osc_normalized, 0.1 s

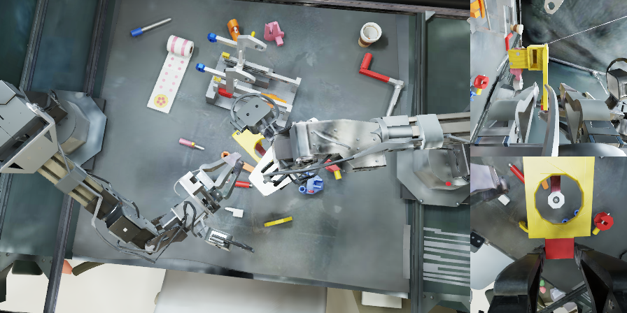R -81 -68 231, 2 -2 -100, 73 -68 2, 30. L -74 26 220, 72 -70 0, 19 20 96, 25. Camera -196 22 919, 19 1 -98, 9 -100 1

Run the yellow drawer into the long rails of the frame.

[-0.002, -0.013, -0.004, 0.007, 0.001, 0.004, 1.00, 0.013, 0.073, 0.014, 0.040, 0.104, 0.015, -0.67]
